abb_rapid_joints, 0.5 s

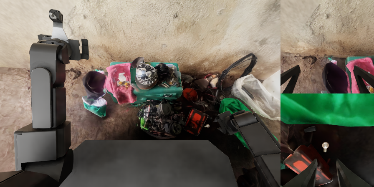R joints 0 28 5 -75 -76 -56 43, 407 -396 87, 16 9 -98, -92 -34 -18, 35. L joints 16 -12 2 109 3 -1 -64, 616 285 440, 86 12 -49, 5 -99 -16, 99. Torso joints 327. Base. Camera 216 25 760, 50 0 -87, 0 -100 0
T_ROB_R: MoveAbsJ [0.4,27.7,5.0,-75.5,-75.9,-55.6,43.4], vmax, fine, tool0;
T_ROB_R: g_MoveTo 35.2;
T_ROB_L: MoveAbsJ [15.5,-12.2,2.2,108.8,3.0,-1.2,-64.5], vmax, fine, tool0;
T_ROB_L: g_MoveTo 99.4;
Set_torso [326.6];
Set_base [0.0,0.0,0.0];

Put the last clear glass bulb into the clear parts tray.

T_ROB_R: MoveAbsJ [-1.4,25.0,4.7,-71.7,-76.0,-54.6,40.8], vmax, fine, tool0;
T_ROB_R: g_MoveTo 35.8;
